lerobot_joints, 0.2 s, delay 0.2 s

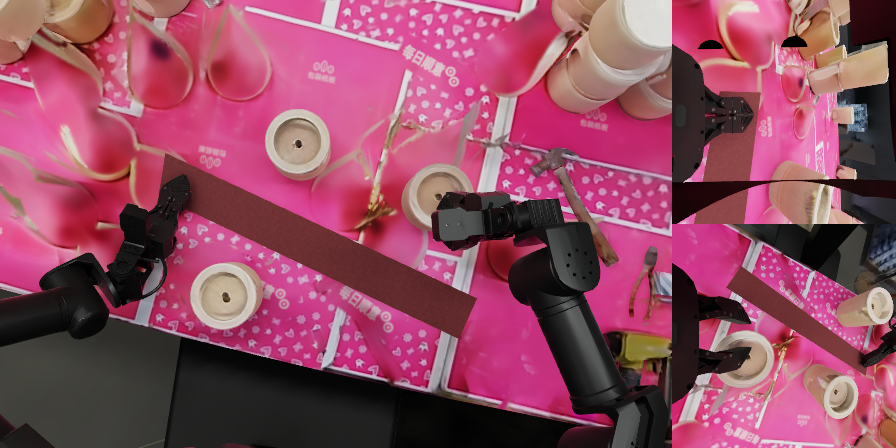R joints -46 -60 56 -95 -1 13 80, 451 -261 143, -8 30 -95, 97 25 0, 47. L joints -52 64 -114 -101 77 -26 36, 450 265 20, 78 -10 -61, -12 -99 1, 0. Camera 364 -69 1352, 4 1 -100, 17 -99 0
{"right_j1.pos": -46.2, "right_j2.pos": -60.4, "right_j3.pos": 55.6, "right_j4.pos": -94.7, "right_j5.pos": -0.9, "right_j6.pos": 13.2, "right_j7.pos": 79.9, "right_grip.pos": 43, "left_j1.pos": -52.1, "left_j2.pos": 63.6, "left_j3.pos": -114.2, "left_j4.pos": -100.5, "left_j5.pos": 77.5, "left_j6.pos": -25.9, "left_j7.pos": 36.3, "left_grip.pos": 0}

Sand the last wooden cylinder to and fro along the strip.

{"right_j1.pos": -45.8, "right_j2.pos": -60.0, "right_j3.pos": 56.0, "right_j4.pos": -93.6, "right_j5.pos": -0.4, "right_j6.pos": 12.3, "right_j7.pos": 79.3, "right_grip.pos": 45, "left_j1.pos": -51.9, "left_j2.pos": 63.5, "left_j3.pos": -114.5, "left_j4.pos": -100.4, "left_j5.pos": 77.7, "left_j6.pos": -25.4, "left_j7.pos": 36.4, "left_grip.pos": 0}
